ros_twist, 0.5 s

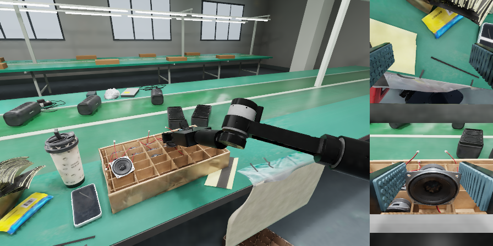R 711 47 152, 80 44 -40, 48 -88 -1, 62. L 346 495 194, 28 1 -96, 63 -76 18, 84. Base. Camera 97 0 495, 90 0 -43, 0 -100 1

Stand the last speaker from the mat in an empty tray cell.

right_twist: {linear: {x: 0.002, y: 0.001, z: -0.040}, angular: {x: 0.00, y: 0.00, z: 0.00}}
right_gripper: {position: 0.022}
left_twist: {linear: {x: 0.000, y: 0.000, z: 0.000}, angular: {x: 0.00, y: 0.00, z: 0.00}}
left_gripper: {position: 0.084}
cmd_vel: {linear: {x: 0.000, y: 0.000}, angular: {z: 0.000}}
